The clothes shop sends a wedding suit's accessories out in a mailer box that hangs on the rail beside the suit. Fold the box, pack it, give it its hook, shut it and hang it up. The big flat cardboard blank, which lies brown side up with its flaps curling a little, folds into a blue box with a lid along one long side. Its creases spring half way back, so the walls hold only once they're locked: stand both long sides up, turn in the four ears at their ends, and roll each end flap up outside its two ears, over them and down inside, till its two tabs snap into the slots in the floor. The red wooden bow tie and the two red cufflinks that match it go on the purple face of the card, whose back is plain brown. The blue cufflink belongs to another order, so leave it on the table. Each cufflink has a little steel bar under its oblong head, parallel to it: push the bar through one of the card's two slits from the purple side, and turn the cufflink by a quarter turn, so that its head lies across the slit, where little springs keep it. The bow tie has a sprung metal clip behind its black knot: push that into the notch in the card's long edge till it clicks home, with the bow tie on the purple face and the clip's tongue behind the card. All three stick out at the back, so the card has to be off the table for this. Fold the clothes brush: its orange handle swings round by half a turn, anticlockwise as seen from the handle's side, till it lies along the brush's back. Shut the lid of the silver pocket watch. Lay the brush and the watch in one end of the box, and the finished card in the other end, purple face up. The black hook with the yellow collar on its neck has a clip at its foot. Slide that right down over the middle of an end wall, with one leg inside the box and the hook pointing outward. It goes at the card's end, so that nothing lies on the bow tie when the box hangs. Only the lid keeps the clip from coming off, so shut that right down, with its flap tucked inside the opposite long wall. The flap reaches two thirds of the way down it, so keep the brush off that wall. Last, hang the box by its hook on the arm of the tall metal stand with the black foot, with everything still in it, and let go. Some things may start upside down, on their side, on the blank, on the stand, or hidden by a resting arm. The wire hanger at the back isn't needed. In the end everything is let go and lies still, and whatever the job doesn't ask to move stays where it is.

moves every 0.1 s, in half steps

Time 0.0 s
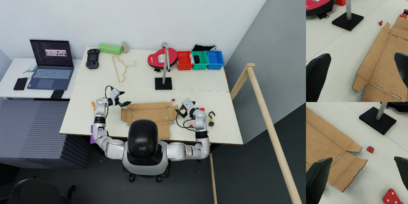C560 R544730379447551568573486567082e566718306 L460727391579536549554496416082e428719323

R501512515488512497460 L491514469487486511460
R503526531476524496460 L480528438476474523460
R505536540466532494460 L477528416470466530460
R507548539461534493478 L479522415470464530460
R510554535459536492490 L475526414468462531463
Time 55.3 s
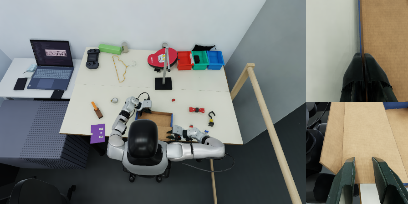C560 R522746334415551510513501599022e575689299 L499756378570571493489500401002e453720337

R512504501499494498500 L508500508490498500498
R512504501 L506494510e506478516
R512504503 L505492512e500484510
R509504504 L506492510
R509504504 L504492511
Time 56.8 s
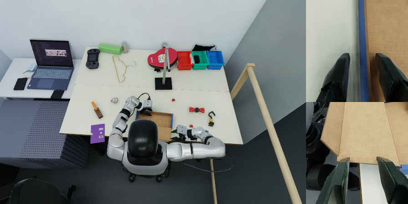C560 R531745333416554508512503599035e575686299 L498757378569571488489495401038e453717339

R583462514503528503500 L460436519504498499540
R565468520503548503500 L440410521505484497526
R546478523505562503500 L433402521505470497512
R537490525503570503500 L428406524504448499500e420476481
R533496524503570503500 L430414527502436499500e429474479
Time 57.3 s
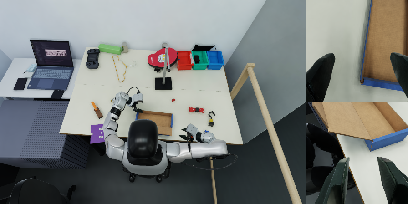C560 R544740337426554541549502587036e573677297 L482742383569572505511496401071e440714337

R536502523501572502500 L424434527500426500500
R539506519501572502500 L428448526500424498500
R539512517500574502500 L416456534504420501500
R541516516500574500500 L410464534504420501500
R540522514498574500500 L405474535504418501500
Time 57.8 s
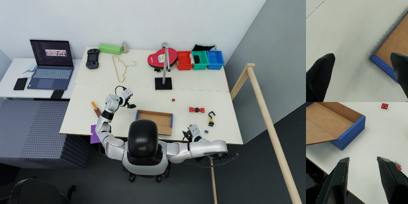C560 R552742343459553574587500548036e572676297 L466734387556574538562494421071e432714332

R540526512498572500500 L401484534503416503500
R539534509498572501500 L399496534503416505500
R541538508498572501500 L398504531503418505500
R539544507496572501500 L392518530503416505500
R538546511498570500500 L393528528503416507500
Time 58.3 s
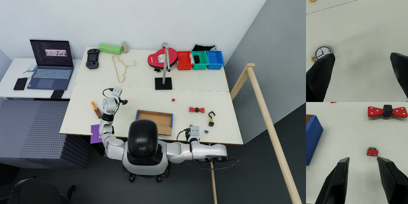C560 R561749346504553585600501494036e574684295 L448737392524575562595495468071e436719331

R523532506498544500500 L391548526501416506500
R512514501499518498500 L383560524500414508500
R507500497 L419542514500444508500
L443514505500470508500
L470492503502490509500
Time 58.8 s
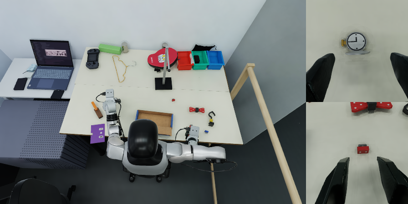C560 R563752346516554583598500480036e575689294 L434747395497576565600497509071e446724332

L485492503503494507500
R496500499 L489490504503496507500
R496500501 L491490504503498505500
R496500501 L495490505
L497492503
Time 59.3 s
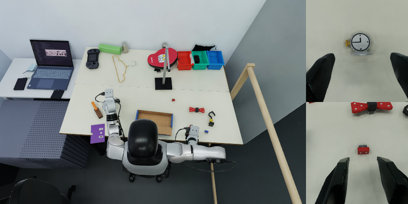C560 R563752346516553583598500481036e575689294 L433746395494576565599498511071e446724332

L500494502
hold
hold
hold
hold
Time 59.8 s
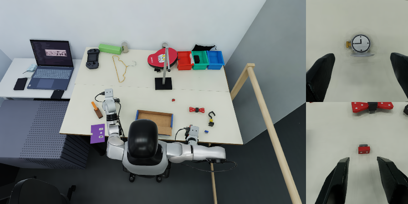C560 R563752346516554583598500481036e575690294 L432746395494575566599499511071e447725331

L500506502518498502488
L500514502536498504488
L499514504552498506493
L492506506555496509500
L493500511557496510500
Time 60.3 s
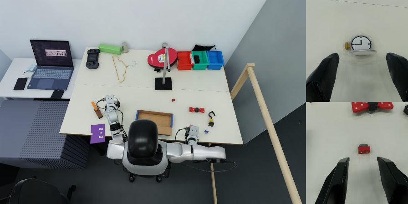C560 R563752346516554583598500481036e575690294 L433751395490555583599500513060e453734321

L497500512558498508500
L501506513558498508500
L501516513556500507500
L504520519538500503500
L503524523519500498500
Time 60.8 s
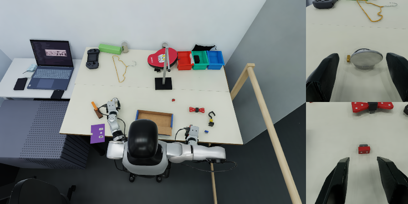C560 R563752346516554583598500481036e575690294 L431754399486522596599501514060e457738313

L501520515505500497500
L501512504
L503508497
L505506497
L505506497
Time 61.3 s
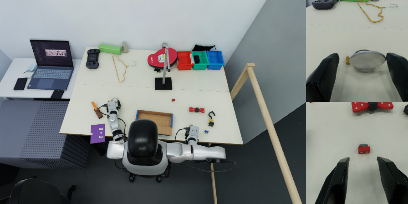C560 R563752346516554583598500481036e575690294 L431755400486521597599501514060e456737314

L503506497
L505506497
L504506499
L504504499
hold
